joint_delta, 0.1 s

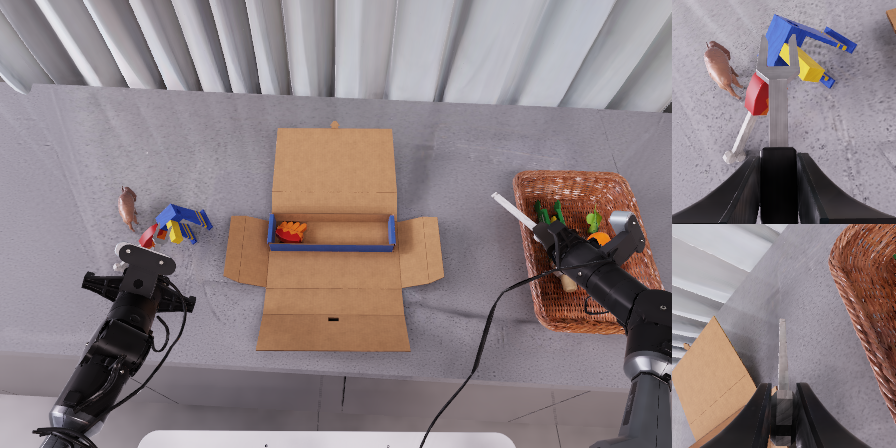R joints -32 81 -56 69 49 -32, 374 -353 167, 83 32 -45, -20 -59 -78, 11. L joints -12 62 -46 33 41 -17, 301 302 140, 72 22 -66, -10 -91 -40, 18. Camera -3 -10 854, 49 0 -87, 1 -100 0

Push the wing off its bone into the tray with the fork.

R459521488500464434489 L555495510437440523482
